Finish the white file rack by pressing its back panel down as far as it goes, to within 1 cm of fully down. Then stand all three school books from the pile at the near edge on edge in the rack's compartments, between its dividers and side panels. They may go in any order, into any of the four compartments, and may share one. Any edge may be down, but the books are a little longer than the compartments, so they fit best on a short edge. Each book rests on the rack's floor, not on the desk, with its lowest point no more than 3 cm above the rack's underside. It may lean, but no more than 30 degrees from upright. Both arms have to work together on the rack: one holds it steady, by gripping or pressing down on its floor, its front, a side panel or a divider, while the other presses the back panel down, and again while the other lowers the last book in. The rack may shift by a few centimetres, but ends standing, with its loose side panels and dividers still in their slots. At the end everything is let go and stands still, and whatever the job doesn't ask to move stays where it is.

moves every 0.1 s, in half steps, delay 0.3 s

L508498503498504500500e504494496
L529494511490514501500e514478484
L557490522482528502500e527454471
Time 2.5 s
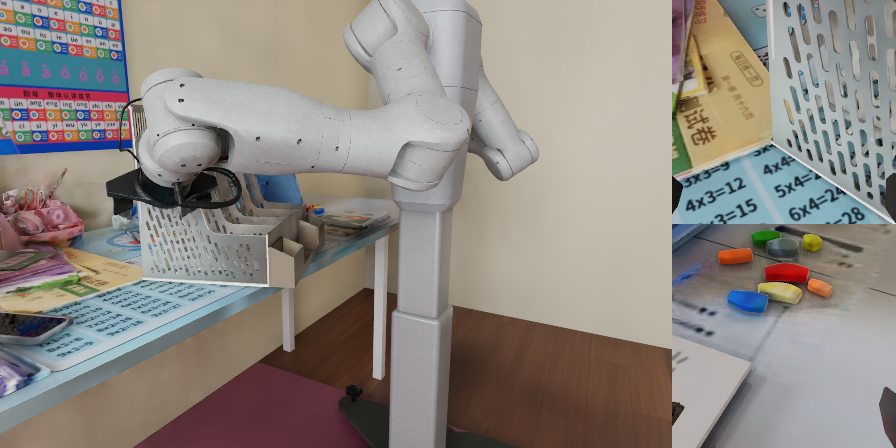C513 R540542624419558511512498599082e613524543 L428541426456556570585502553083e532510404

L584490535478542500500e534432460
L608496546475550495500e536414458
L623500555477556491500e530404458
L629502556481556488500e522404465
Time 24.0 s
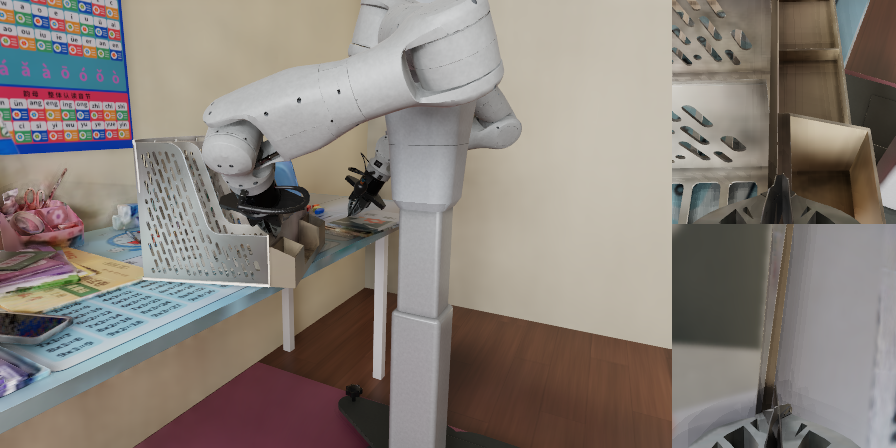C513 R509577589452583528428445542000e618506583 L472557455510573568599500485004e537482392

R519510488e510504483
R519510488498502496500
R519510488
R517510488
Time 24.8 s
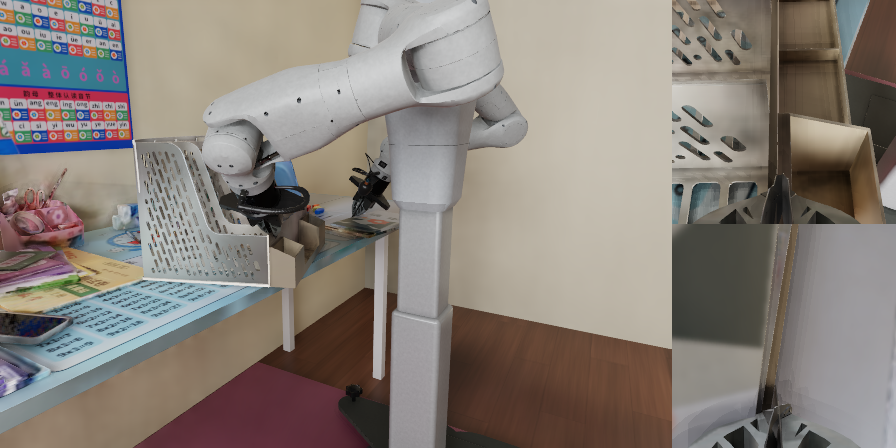C513 R512577588452583528428444542000e621505581 L472557455510573568599500485004e537482392

R513510490e507504487
R511510491e507504487
R511510491
R511510491
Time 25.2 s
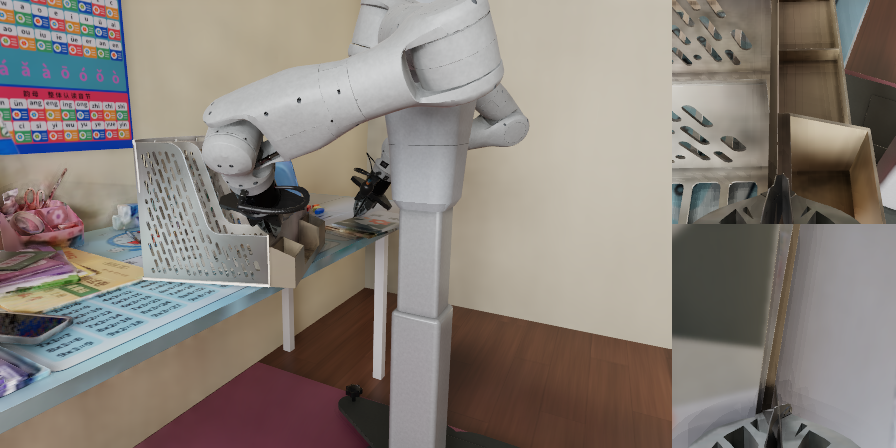C513 R514577588453583529428445542000e621505580 L472557455510573568599500485004e537482392

R511510491
R511510491
R511510491
R511510491
R500478496499492506500
R490446501500484516500
R508430499505480524540
R531432490507478525540
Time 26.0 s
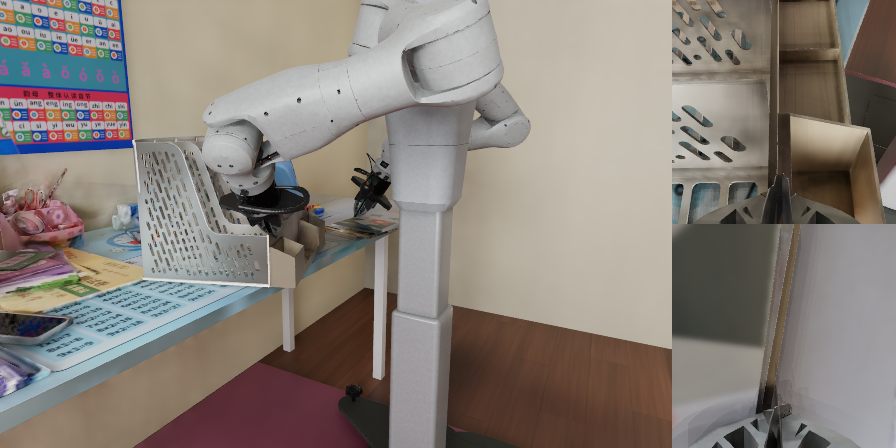C513 R514577587452583528428445541000e623504579 L472557455510573568599500485004e537482392

R560448481504478522540
R571452484504480522524
R579458485504482522510
R577458485504482522500
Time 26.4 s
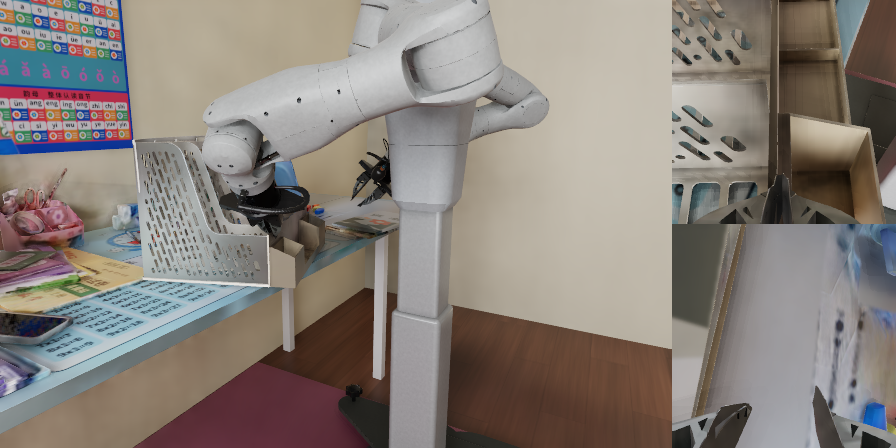C513 R515563586433572521434430529037e633488574 L472557455510573568599500485004e537482392

R579460487504480520500
R577458489506480521500
R577460489506482521500
R575460488504480522500
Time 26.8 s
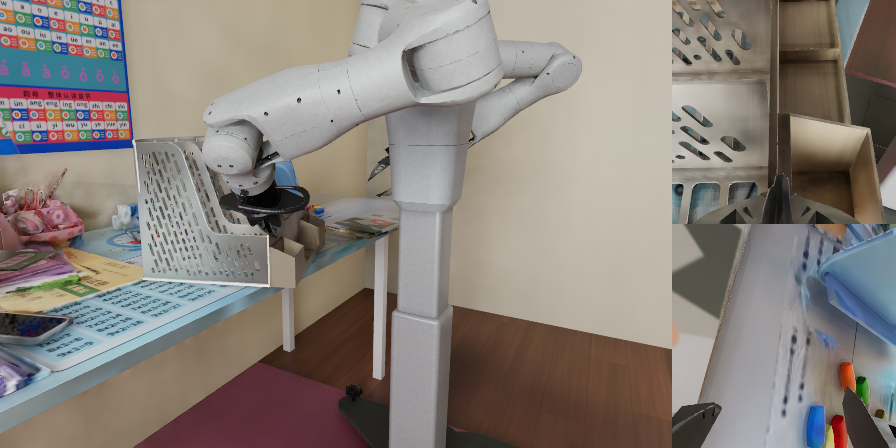C513 R528552582418556511446418517054e643467558 L472557455510573568599500485004e537482392

R573458486504480522500
R573458488506480521500
R573458488504480522500
R571458488504480522500
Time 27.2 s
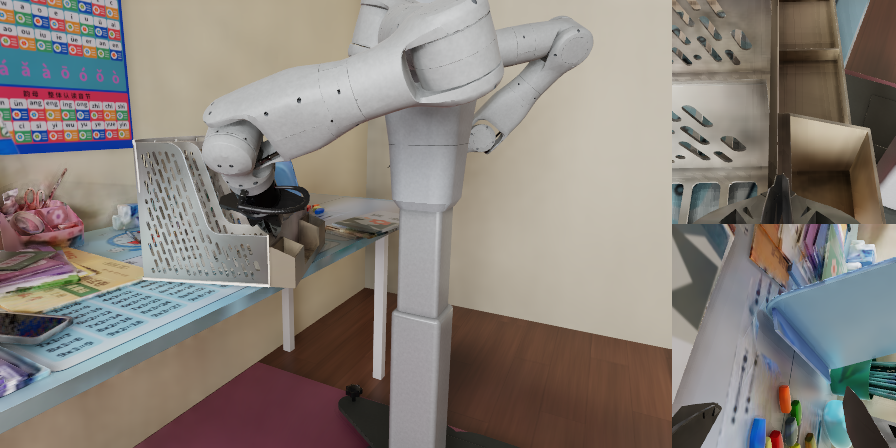C513 R542541578408539499461408505054e643454550 L472557455510573568599500485004e537482392

R544478495503490512500
R514500500
hold
hold
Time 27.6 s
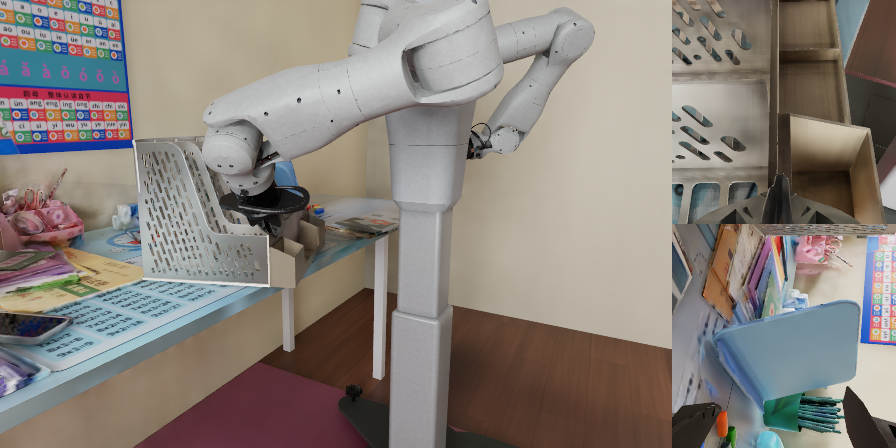C513 R556532576404523488477403497054e642450548 L472557455510573568599500485004e537482392

R504508502e502508502
R517532510500504502500e506530503
R532564517500508504500e509560505
R540594514500508504500e509584509
R539612506500506502500e504598514
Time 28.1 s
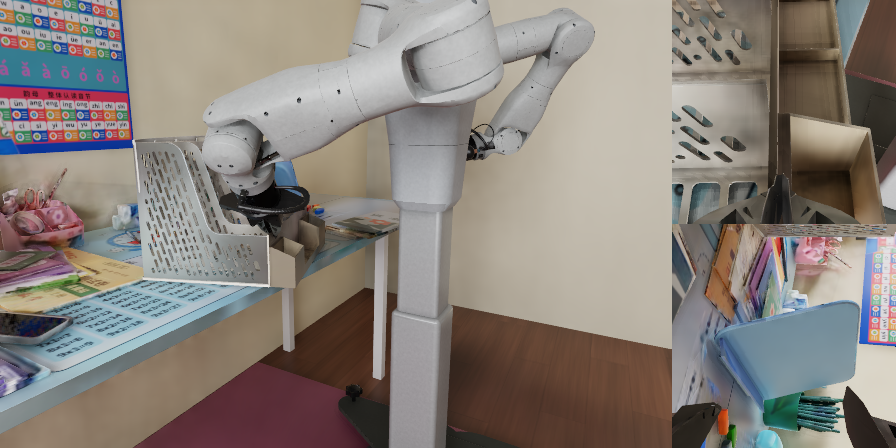C513 R557533576403523488478403497054e643452548 L472557455510573568599500485004e537482392

R535622492e496602519
R528618483498498500500e489598523
R520604478498494500500e485588526
R512582481500492500500e482568522
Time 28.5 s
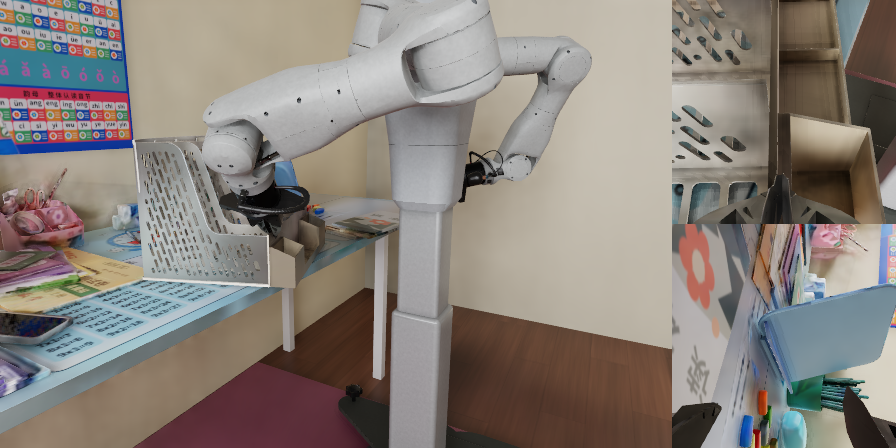C513 R565552578402521493480402497054e644468550 L472557455510573568599500485004e537482392

R507550487500494498500e488542515
R502520496e495516507
R500504498
hold
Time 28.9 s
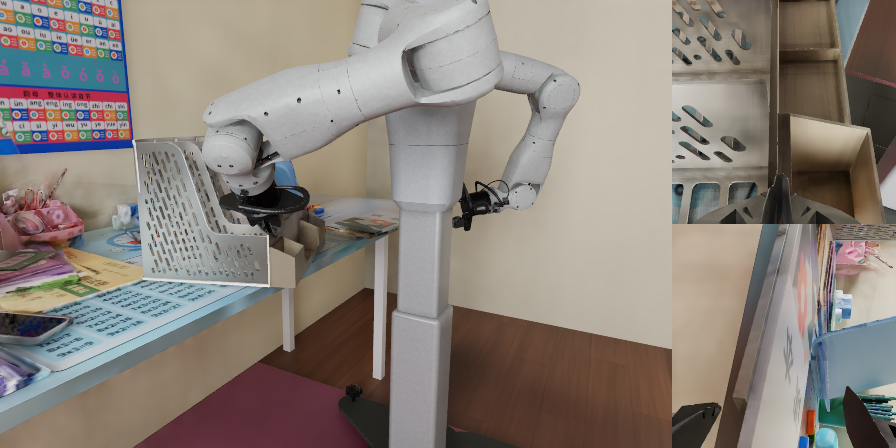C513 R569571574403521489480402497054e641483554 L472557455510573568599500485004e537482392

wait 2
R490504499498500504500e496512502
R463510496497500512500e488540499
R431514492496500523500e475568497
R408512490497500527500e466582498
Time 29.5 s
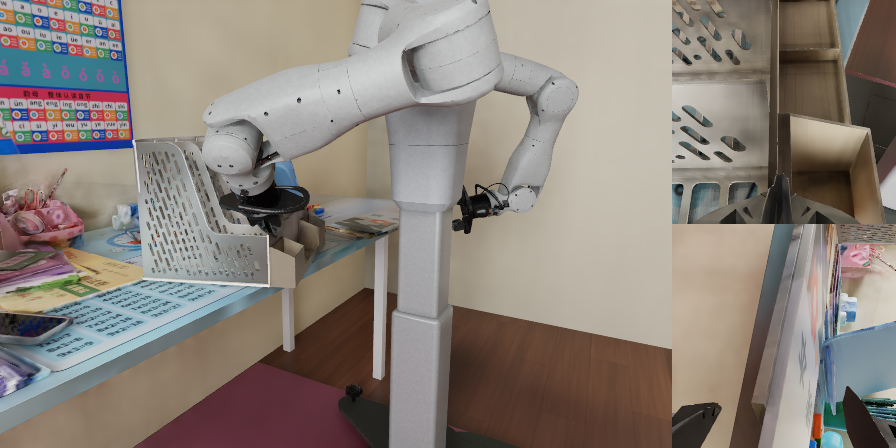C513 R569573573403521488480402497054e640486555 L472557455510573568599500485004e537482392

R408508490497500527500e462576500
R437504493498498518500e470552503
R472502497499498508500e486522502
R494500501
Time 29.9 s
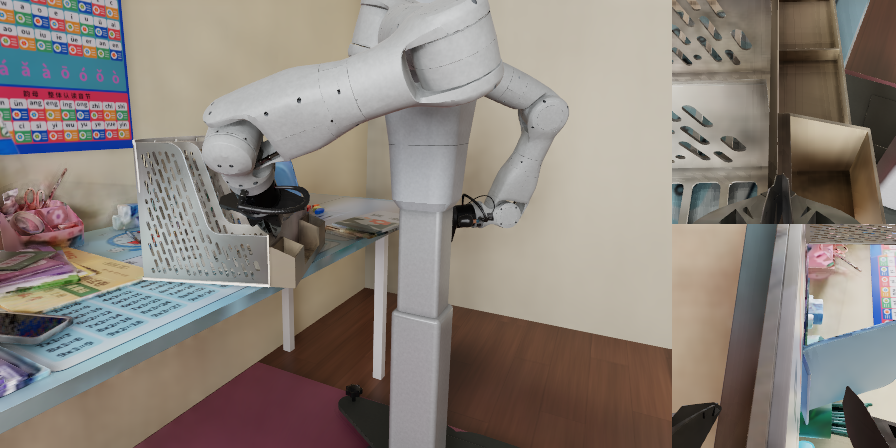C513 R555575571401506488494400499054e636497555 L472557455510573568599500485004e537482392

hold
hold
hold
R500500500500500500460
